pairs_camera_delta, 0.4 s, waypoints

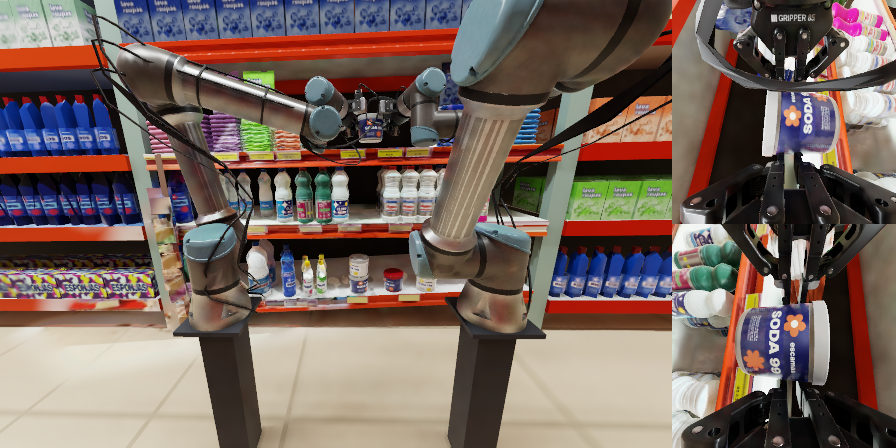R 195 -388 955, -21 -2 98, -6 -100 -3, 16. L 78 -385 943, 41 -6 91, 5 100 4, 15. Camera 277, -2 -97 -25

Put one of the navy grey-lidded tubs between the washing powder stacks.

R: position x=-3 y=-6 z=+32 rotation rx=+0.2 ry=-0.5 rz=+0.0 grip=-1 | L: position x=+2 y=-5 z=+33 rotation rx=+0.0 ry=+0.3 rz=+0.0 grip=+1
